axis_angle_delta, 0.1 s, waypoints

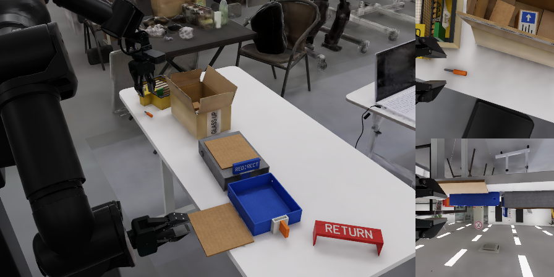R 259 -234 53, 100 -5 1, -1 0 100, 31. L 365 410 100, 4 -10 -99, -93 -35 0, 37. Camera 39 -869 761, 34 75 -56, 91 -42 0

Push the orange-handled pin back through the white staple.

right position: 0.0 0.0 0.0; rotation: -0.19 0.55 -0.81 0.5; gripper: 3.0
left position: -0.3 -0.5 -1.1; rotation: -0.13 0.05 -0.99 3.9; gripper: 3.6
